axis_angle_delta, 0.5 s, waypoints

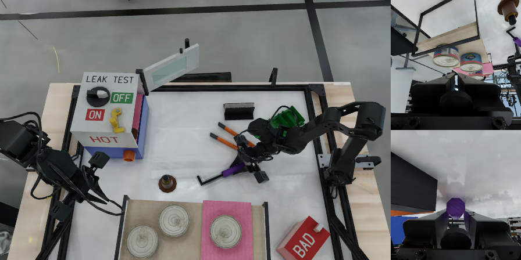R 32 -123 16, -32 73 -60, -91 -40 0, 22. L -130 244 267, -36 -60 -71, 87 -50 -2, 0. Camera -304 9 1034, 43 0 -90, -1 -100 -1

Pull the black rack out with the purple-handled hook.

right position: 2.2 3.8 6.3; rotation: -0.26 0.91 -0.31 16.8; gripper: 0.0
left position: 0.0 0.0 0.0
